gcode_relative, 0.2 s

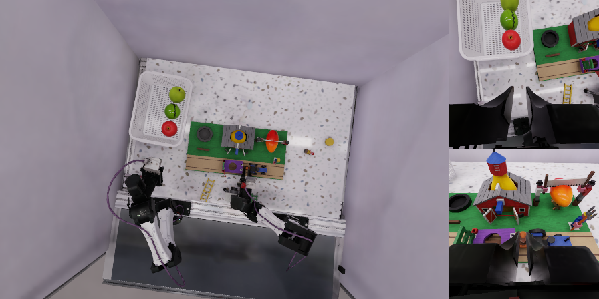R 242 -52 90, 98 2 -19, 3 -100 0, 11. L 205 338 238, 75 -9 -65, -12 -99 -1, 25. Camera 274 52 1429, 4 1 -100, 13 -99 -1

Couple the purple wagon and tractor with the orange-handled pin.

T1 G91 G1 X-1.3 Y-0.3 Z-3.9 A0.3 B-0.2 C0.1 S0.0
